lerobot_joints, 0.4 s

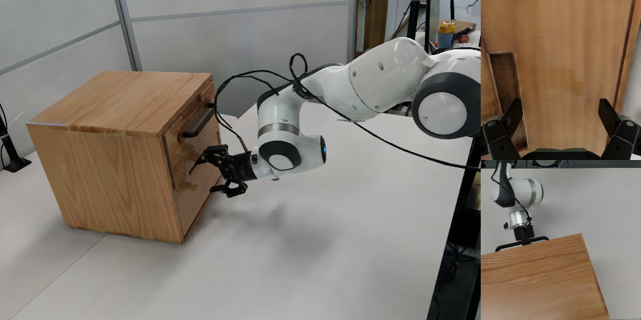R joints -2 31 2 -98 138 156 -57, 816 20 102, 90 29 -33, -32 -9 -94, 88. Camera 128 733 765, 52 -67 -53, -82 -56 -9
{"j1.pos": -1.8, "j2.pos": 30.7, "j3.pos": 1.7, "j4.pos": -98.2, "j5.pos": 138.2, "j6.pos": 155.5, "j7.pos": -57.3, "grip.pos": 100}

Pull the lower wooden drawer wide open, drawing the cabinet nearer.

{"j1.pos": -2.2, "j2.pos": 24.8, "j3.pos": 0.9, "j4.pos": -107.9, "j5.pos": 138.5, "j6.pos": 155.3, "j7.pos": -58.8, "grip.pos": 100}
